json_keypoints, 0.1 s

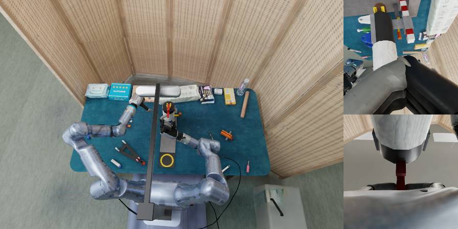R 411 -3 355, 76 -1 65, 1 100 0, 12, tips -8 105 111, -23 113 142, -29 85 92, -45 83 82, -60 78 70. L 513 108 312, 11 -77 -63, 99 2 16, 90, tips 0 72 136, 12 151 145, 19 65 66, 34 65 59, 50 71 53. Camera -83 -48 1322, 46 2 -89, 5 -100 0
{"right": {"points": [319.7, -1.8, 276.9, 411.0, -18.3, 354.7, 411.2, 13.2, 354.7], "thumb": [-8.0, 105.0, 111.0], "index": [-22.6, 113.4, 142.2], "middle": [-29.5, 84.8, 92.0], "ring": [-45.0, 82.8, 82.1], "little": [-60.0, 78.1, 70.3]}, "left": {"points": [499.2, 200.0, 388.0, 567.2, 108.8, 321.1, 458.5, 106.8, 303.8], "thumb": [0.5, 72.2, 135.9], "index": [11.6, 150.8, 145.3], "middle": [18.7, 65.1, 66.1], "ring": [33.8, 65.4, 59.1], "little": [49.9, 71.2, 53.3]}}

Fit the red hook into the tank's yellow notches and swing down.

{"right": {"points": [319.6, -1.0, 276.7, 411.0, -27.8, 354.4, 411.3, 24.7, 354.4], "thumb": [-8.1, 104.9, 111.5], "index": [-22.6, 113.3, 142.2]}, "left": {"points": [499.3, 199.8, 388.1, 569.6, 108.5, 321.6, 456.1, 106.5, 303.6], "thumb": [0.5, 72.3, 135.9], "index": [11.8, 149.9, 145.5], "little": [49.9, 71.3, 53.2]}}
